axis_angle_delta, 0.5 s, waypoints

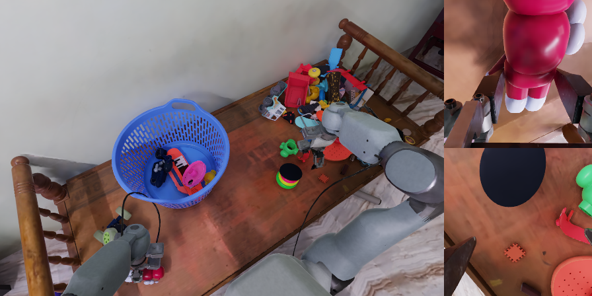R 325 -515 179, 0 0 -100, 91 -42 0, 101. L 312 324 40, -14 31 -94, -89 38 26, 46. Camera 120 57 1081, 43 -26 -86, -52 -86 0

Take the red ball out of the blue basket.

right position: 0.0 0.0 0.0; gripper: 10.1
left position: 0.3 0.2 -1.3; rotation: 0.68 -0.72 -0.15 0.4; gripper: 0.0
